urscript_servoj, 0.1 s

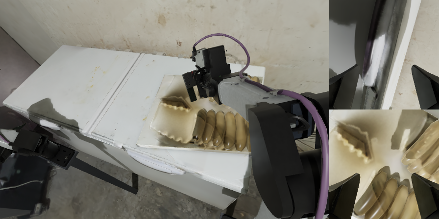R joints 30 105 70 -6 -8 -6, 408 -139 466, 58 49 -65, 64 -77 -1, 86. L joints 111 136 44 34 63 -34, 42 742 296, 75 54 -38, 33 21 92, 87. Camera -10 -260 980, 46 36 -81, 38 -91 -19
servoj([0.5272, 1.8330, 1.2221, -0.1031, -0.1355, -0.1038]) # right
rq_move(3) # right
servoj([1.9286, 2.3681, 0.7611, 0.5943, 1.0984, -0.5852]) # left
rq_move(1) # left

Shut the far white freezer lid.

rq_move(1) # right
servoj([1.9348, 2.3525, 0.7248, 0.5602, 1.0830, -0.5749]) # left
rq_move(0) # left
